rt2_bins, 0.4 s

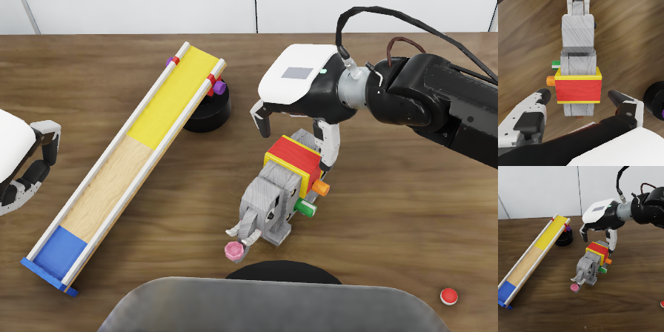R 469 -20 145, -14 10 -99, 56 83 0, 78, tips -5 89 187, -4 186 182, -14 122 115, -33 124 111, -52 127 109. L 374 254 258, 41 -24 -88, 75 -45 48, 0, tips 8 140 168, 7 154 171, 17 123 114, 36 124 110, 55 127 108. Camera -5 -6 864, 52 5 -85, 0 -100 -6

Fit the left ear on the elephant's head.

0 125 119 132 132 129 119 64 128 128 128 128 128 128 128 128 128 128 128 128 128 128 128 128 128 128 128 128 128 255 128 128 128 128 128 128 128 128 128 128 128 128 128 128 128
